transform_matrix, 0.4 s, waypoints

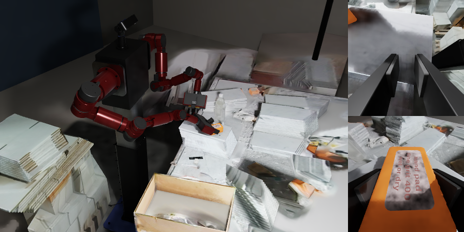R 552 60 151, 58 56 -59, 69 -72 0, 59. L 384 150 147, 6 -67 -74, -100 -9 0, 22. Camera 869 -1536 1344, -28 78 -56, 94 34 0
right matrix: 0.430 0.690 0.582 0.552 0.408 -0.724 0.557 0.060 0.805 -0.002 -0.593 0.151; gripper: 0.059
left matrix: 0.067 -0.996 0.060 0.384 -0.740 -0.091 -0.667 0.150 0.669 0.000 -0.743 0.147; gripper: 0.022

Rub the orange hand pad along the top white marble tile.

right gripper: 0.074
left matrix: 0.069 -0.996 0.060 0.384 -0.739 -0.092 -0.667 0.150 0.670 0.002 -0.743 0.147
